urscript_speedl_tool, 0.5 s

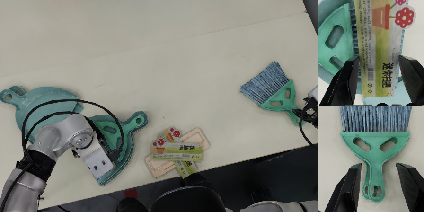R 385 873 246, -42 77 49, 76 0 65, 43. L -165 842 125, 2 100 -10, -83 -3 -55, 47. Camera 937, 0 96 27, 100 0 0

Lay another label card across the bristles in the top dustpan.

speedl(in_tool([0.000, 0.000, 0.000, 0.00, 0.00, 0.00]), a=5) # right
rq_move(121) # right
speedl(in_tool([-0.002, -0.001, 0.035, 0.00, 0.00, 0.01]), a=5) # left
rq_move(131) # left
